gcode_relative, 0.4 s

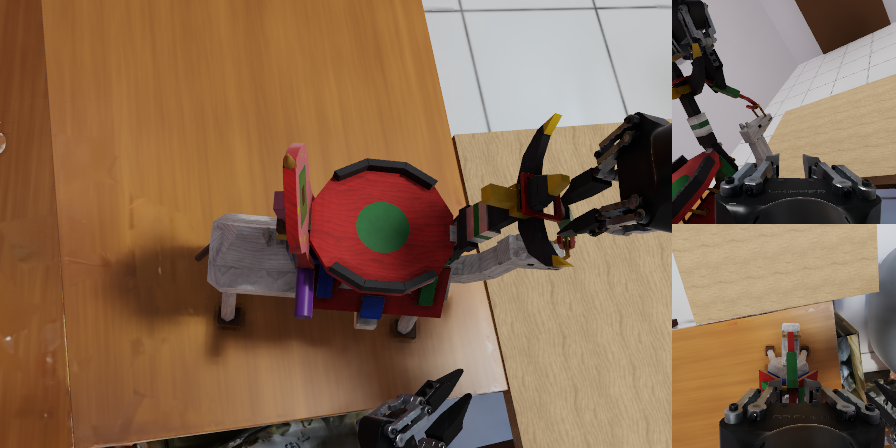R 513 -88 285, 2 23 -97, -100 10 0, 24. L 382 -3 192, 61 -73 -32, -74 -39 -55, 26. Camera 294 213 872, 34 -16 -93, -6 -99 14

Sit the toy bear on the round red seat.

T1 G91 G1 X-1.5 Y-10.3 Z42.2 A4.1 B-1.7 C-2.6 S30.1
T2 G91 G1 X16.3 Y69.0 Z7.6 A0.1 B0.7 C4.5 S58.7
